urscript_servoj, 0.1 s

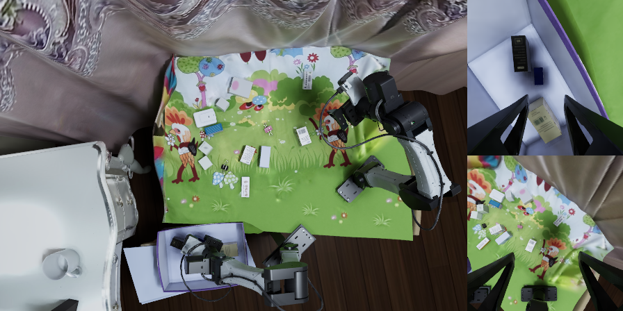R joints -12 76 98 -83 -6 -10, 276 -239 327, 50 -1 -86, -1 -100 0, 98. L joints 46 96 47 -24 10 24, 244 406 18, 33 8 -94, 35 -94 4, 55. Camera 335 159 1288, 6 -6 -100, -70 -71 0
servoj([-0.2128, 1.3226, 1.7164, -1.4438, -0.1022, -0.1774]) # right
rq_move(0) # right
servoj([0.8106, 1.6690, 0.8152, -0.4219, 0.1756, 0.4181]) # left
rq_move(113) # left

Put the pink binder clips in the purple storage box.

servoj([0.7356, 1.5393, 0.8675, -0.5625, 0.1603, 0.3717]) # left
rq_move(111) # left
